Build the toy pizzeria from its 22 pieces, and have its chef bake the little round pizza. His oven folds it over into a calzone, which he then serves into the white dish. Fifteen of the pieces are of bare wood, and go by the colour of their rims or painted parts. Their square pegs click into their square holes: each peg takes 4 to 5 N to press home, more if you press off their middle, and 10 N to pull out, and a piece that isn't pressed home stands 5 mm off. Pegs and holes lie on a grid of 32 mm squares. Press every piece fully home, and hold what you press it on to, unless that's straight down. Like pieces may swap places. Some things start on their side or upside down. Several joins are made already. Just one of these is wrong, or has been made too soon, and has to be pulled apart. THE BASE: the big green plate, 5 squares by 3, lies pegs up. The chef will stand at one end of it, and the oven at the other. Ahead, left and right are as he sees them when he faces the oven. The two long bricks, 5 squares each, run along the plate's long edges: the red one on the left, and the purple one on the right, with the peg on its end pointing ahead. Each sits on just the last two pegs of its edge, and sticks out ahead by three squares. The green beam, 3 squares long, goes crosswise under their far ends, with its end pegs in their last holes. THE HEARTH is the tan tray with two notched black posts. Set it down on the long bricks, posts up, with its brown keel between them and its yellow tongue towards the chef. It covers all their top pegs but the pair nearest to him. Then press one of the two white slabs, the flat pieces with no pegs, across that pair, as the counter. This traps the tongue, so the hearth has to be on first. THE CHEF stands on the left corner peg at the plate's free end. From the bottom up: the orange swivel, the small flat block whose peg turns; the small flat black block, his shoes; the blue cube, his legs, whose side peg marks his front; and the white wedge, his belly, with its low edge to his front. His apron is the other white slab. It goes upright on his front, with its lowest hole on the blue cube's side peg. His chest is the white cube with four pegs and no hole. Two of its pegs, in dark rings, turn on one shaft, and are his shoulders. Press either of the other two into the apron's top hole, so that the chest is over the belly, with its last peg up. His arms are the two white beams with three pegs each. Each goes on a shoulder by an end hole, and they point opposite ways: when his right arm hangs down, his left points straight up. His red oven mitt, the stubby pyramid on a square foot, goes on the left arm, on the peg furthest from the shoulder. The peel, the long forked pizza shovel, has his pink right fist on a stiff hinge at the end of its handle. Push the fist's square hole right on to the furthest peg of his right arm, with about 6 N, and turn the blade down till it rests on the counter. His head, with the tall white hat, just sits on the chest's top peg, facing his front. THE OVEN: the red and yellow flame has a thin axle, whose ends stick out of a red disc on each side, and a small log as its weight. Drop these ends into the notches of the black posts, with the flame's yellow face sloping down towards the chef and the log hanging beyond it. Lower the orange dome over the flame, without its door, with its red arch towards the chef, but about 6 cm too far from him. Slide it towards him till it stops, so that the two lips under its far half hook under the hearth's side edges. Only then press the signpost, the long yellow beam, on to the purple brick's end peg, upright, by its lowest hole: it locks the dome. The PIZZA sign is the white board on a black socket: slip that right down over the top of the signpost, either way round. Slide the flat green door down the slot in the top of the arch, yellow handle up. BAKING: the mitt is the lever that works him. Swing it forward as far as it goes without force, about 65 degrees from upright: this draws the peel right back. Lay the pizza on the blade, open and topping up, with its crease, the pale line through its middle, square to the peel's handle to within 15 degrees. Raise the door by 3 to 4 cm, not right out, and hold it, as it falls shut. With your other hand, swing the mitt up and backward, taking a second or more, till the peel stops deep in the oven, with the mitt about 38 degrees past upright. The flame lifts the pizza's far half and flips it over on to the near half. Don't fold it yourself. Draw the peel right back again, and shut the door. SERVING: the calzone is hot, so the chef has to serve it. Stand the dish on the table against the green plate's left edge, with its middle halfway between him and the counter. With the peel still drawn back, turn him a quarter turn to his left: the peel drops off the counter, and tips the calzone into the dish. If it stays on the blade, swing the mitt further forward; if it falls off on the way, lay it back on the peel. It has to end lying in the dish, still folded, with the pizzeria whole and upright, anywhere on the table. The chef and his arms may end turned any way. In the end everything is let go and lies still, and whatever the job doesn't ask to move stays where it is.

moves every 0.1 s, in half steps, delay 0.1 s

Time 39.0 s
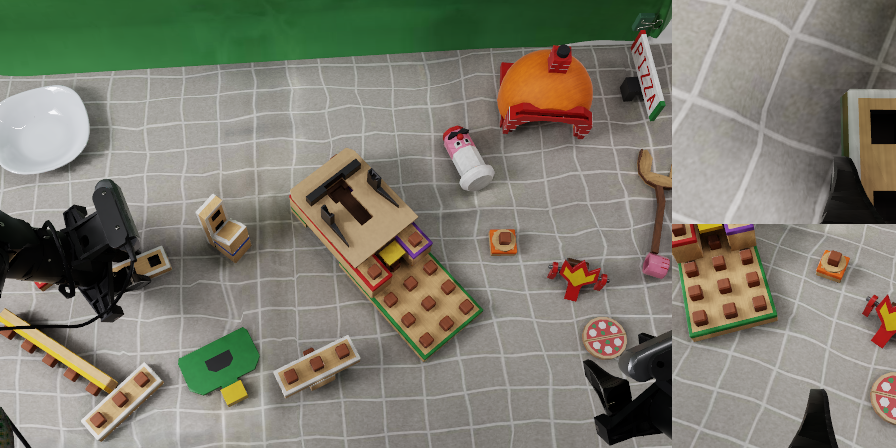C568 R567695294472571564591500540057 L438732330546587521542500409031

L500454500
L500468500
L498482498
L498486498
L498486498
